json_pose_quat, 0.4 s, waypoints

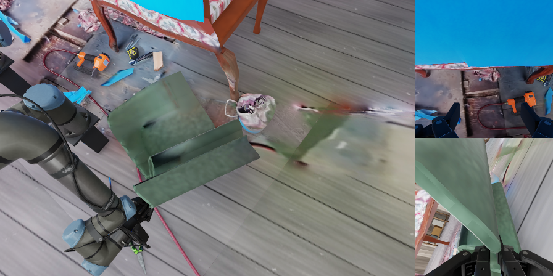R -51 -801 210, 95 0 -30, -27 -46 -85, 12. L 367 357 648, 47 -1 -89, -2 -100 0, 88. Camera -56 -1095 1188, 31 24 -92, 56 -83 -3
{"right": {"position": [-0.051, -0.801, 0.210], "rotation": [0.308, -0.690, 0.419, -0.503], "gripper": 0.012}, "left": {"position": [0.367, 0.357, 0.648], "rotation": [0.003, 0.971, -0.009, 0.240], "gripper": 0.088}}

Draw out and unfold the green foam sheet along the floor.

{"right": {"position": [-0.101, -0.880, 0.188], "rotation": [0.336, -0.664, 0.444, -0.498], "gripper": 0.000}}
